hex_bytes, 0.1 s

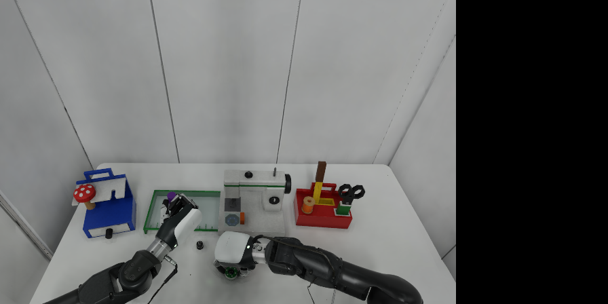R 4 818 374, -5 96 -29, -96 3 27, 34, tips -60 125 174, -54 182 167, -41 122 106, -59 127 97, -85 124 93. L -166 646 509, -47 2 88, 88 1 47, 23, tips -6 130 184, -6 174 180, 5 124 115, 24 130 113, 45 130 116. Camera 828, -1 67 74, 100 1 0

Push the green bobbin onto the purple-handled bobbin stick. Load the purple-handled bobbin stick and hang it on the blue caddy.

800800800800800800FFF800800800800800800800800800800800800800800800800800800800800800FFF800800800800800800800800800800800800800800800
